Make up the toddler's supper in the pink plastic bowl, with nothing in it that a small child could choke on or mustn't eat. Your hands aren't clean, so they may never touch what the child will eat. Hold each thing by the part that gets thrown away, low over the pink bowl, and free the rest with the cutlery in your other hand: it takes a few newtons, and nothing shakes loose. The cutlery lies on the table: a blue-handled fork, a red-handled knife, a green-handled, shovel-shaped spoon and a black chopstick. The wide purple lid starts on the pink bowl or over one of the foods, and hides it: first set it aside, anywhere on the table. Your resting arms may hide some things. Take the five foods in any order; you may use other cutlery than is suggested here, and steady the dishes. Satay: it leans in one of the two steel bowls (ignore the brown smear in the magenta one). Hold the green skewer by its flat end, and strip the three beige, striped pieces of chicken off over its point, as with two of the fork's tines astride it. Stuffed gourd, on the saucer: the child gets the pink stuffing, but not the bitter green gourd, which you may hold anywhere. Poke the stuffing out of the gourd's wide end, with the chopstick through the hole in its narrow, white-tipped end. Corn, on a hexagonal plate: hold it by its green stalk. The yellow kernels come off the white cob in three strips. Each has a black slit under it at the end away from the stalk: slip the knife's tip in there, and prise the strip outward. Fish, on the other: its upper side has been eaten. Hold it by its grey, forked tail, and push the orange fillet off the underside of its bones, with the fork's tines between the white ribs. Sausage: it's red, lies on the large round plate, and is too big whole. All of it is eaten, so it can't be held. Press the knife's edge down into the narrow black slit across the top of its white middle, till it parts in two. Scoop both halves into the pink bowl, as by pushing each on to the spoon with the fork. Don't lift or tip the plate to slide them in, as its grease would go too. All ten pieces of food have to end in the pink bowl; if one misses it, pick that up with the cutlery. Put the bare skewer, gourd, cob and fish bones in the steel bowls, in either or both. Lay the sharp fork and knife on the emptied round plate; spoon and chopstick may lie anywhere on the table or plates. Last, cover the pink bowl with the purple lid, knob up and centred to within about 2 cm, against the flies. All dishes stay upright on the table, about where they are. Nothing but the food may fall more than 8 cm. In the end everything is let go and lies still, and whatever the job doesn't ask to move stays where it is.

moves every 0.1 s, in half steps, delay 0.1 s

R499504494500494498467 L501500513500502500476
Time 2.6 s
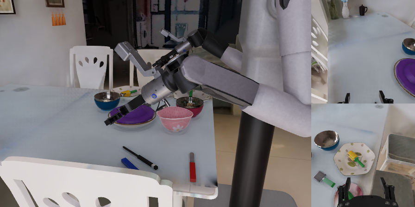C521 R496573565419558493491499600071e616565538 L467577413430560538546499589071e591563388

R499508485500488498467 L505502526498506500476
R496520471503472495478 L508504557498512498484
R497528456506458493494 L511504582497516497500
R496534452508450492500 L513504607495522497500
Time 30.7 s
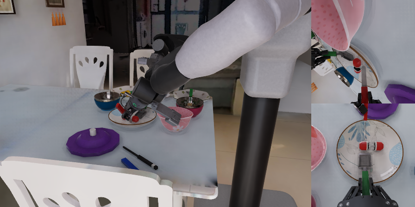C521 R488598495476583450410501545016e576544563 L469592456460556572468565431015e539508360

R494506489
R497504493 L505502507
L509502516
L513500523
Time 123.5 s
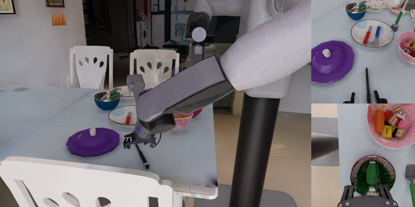C521 R542589493498599484402501520044e564497577 L481599413478571567595499532046e560508347

R487438542492514508500 L396468547496500501500
R489452577486526507500 L390462552498500502500
R486460599479536510500 L393462550498500502500
R490466604480538508500 L402466546498500502500
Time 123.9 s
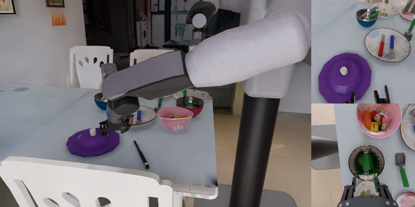C521 R540578500493597478404499528044e575488584 L464594421479573565595499532046e550514353

R494470595480536506500 L409470542498500502500e437524564
R492478566487526505500 L436480529e456520550
R495484542491518504500 L458484524
R498492518495508503500 L482496508
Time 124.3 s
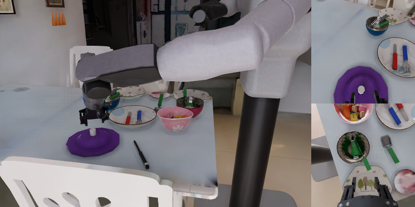C521 R539572519482593469414500550044e608492592 L447588429479574564595500532046e537518365

R498498508 L493498503
hold
hold
L497518505498500500500
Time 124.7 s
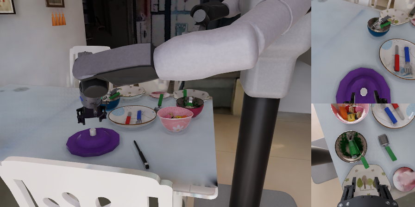C521 R538572521480593468415500552044e612494592 L445588430478574564595500532046e536518367

L496532509
L496546518
L496558518
L499548514
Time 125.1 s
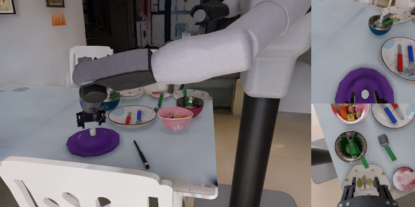C521 R538572521480593468415500552044e612494592 L444594432478574564595500532046e534521370

L500534510
L499518504
L502510502
L502508500498500500460
